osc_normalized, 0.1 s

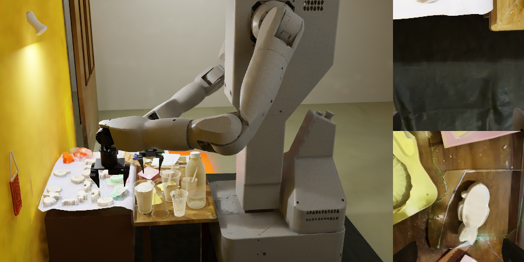R 450 -154 77, 0 23 -97, 100 -1 0, 67. L 594 209 202, -1 -17 -98, -100 5 0, 89. Base. Camera 447 1697 940, -10 -93 -34, -99 11 0

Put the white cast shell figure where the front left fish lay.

[-0.050, -0.090, 0.007, -0.011, -0.008, 0.157, -0.53, 0.000, 0.000, 0.000, 0.000, 0.000, 0.000, -0.99, 0.000, 0.000, 0.000]
